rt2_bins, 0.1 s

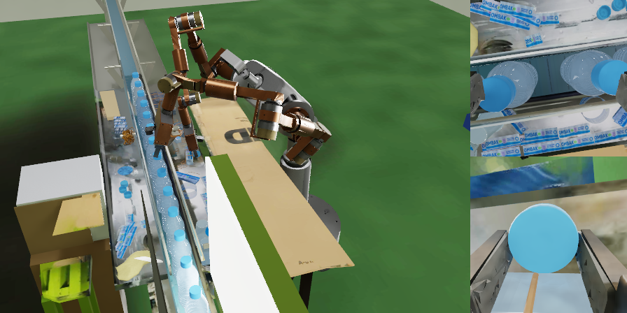R 530 -92 20, -18 3 -98, 29 96 -2, 31. L 808 253 328, 29 -12 -95, -32 -95 3, 67. Base. Camera 1170 1593 1222, -37 -74 -56, -89 45 0

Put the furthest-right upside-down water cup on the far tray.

0 128 128 131 128 128 128 183 113 145 122 135 128 124 52 128 128 128
